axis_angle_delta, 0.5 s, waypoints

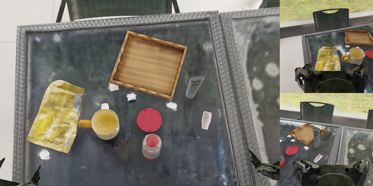R 308 -338 238, 79 23 -56, 27 -96 0, 102. L 305 342 241, 79 -21 -57, -27 -96 -2, 102. Camera 131 29 1211, 34 -2 -94, -7 -100 0

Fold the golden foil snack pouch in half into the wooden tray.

left position: 6.3 -1.5 -2.6; rotation: 0.65 0.10 -0.76 20.0; gripper: 8.4
